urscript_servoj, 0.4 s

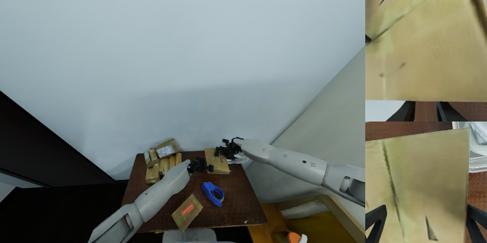R joints -52 -55 83 92 -132 -33 -43, 557 -234 198, 15 22 -96, -15 -96 -24, 89. L joints 17 21 -53 -87 -37 10 32, 524 -111 160, 43 -63 -65, -76 14 -63, 22. Torso joints -100. Base. Camera 156 61 932, 74 0 -67, 0 -100 0
servoj([-0.9140, -0.9581, 1.4485, 1.5974, -2.3106, -0.5723, -0.7572]) # right
rq_move(2) # right
servoj([0.3013, 0.3698, -0.9281, -1.5252, -0.6455, 0.1770, 0.5593]) # left
rq_move(191) # left
set_torso([-0.100])
set_base([0.000, 0.000, 0.0000])

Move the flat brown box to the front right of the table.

servoj([-0.8689, -1.0649, 1.4321, 1.6893, -2.3885, -0.4484, -0.8006]) # right
rq_move(3) # right
servoj([0.3657, 0.3373, -0.9725, -1.4919, -0.6430, 0.0759, 0.6277]) # left
rq_move(190) # left
set_base([0.000, 0.000, -0.0005])
